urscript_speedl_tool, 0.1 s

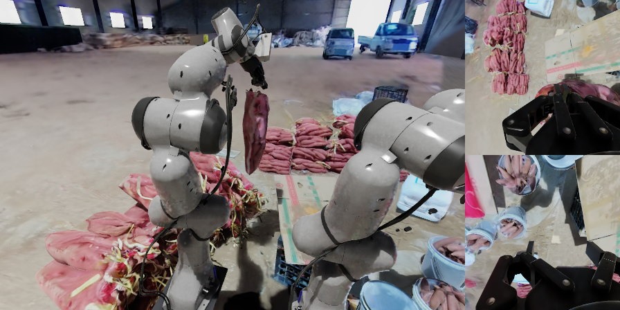R 790 535 699, 17 94 30, -88 1 47, 89. L 138 186 1034, 53 75 41, -16 56 -82, 9. Camera 883, 0 45 89, 100 0 0

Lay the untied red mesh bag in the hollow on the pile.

speedl(in_tool([0.000, 0.000, 0.000, 0.00, 0.00, 0.00]), a=5) # right
rq_move(1) # right
speedl(in_tool([-0.092, -0.012, -0.107, 0.15, -0.26, -0.35]), a=5) # left
rq_move(255) # left
